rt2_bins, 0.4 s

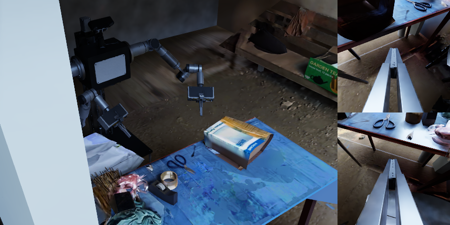R 594 -161 85, 77 22 -60, 27 -96 -1, 0. L 678 309 67, 62 -52 -59, -62 -79 4, 0. Base. Camera 1897 -941 1264, -64 52 -56, 63 77 0

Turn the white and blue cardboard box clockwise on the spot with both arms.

0 114 178 183 130 120 142 255 148 114 190 128 120 95 255 128 128 128
